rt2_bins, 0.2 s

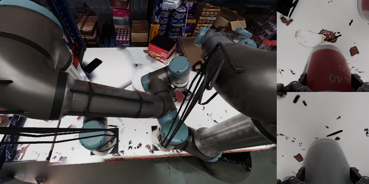R 303 -403 161, -21 37 -91, -87 -49 0, 88. L 237 -286 164, 21 -37 -90, 87 49 0, 88. Camera -111 6 757, 50 -6 -86, -6 -100 3

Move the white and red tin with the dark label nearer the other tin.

0 135 139 128 128 128 139 0 131 136 128 128 128 140 0
